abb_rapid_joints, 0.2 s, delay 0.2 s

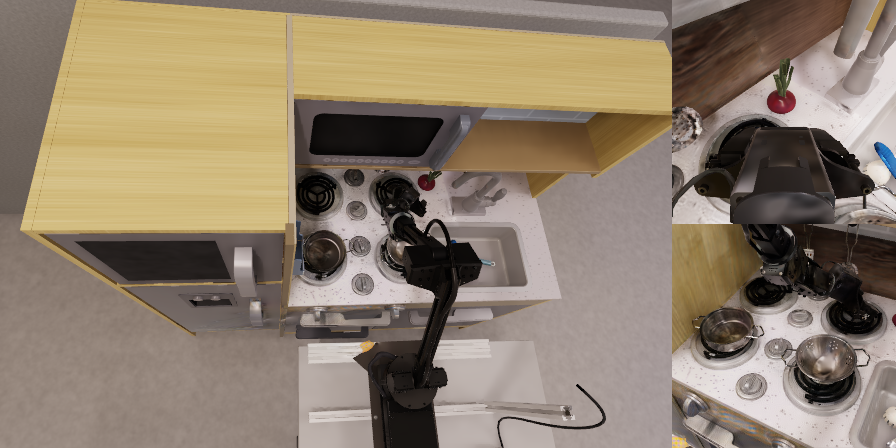R joints 3 30 21 -97 34 133, 411 -74 151, 56 -56 -61, -71 -70 -1, 48. Camera -1 250 1005, 37 -14 -92, -5 -99 13
MoveAbsJ [2.8,30.0,21.5,-96.6,33.9,133.0], vmax, fine, tool0;
g_MoveTo 47.7;

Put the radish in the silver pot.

MoveAbsJ [0.3,36.1,13.5,-94.5,35.8,130.7], vmax, fine, tool0;
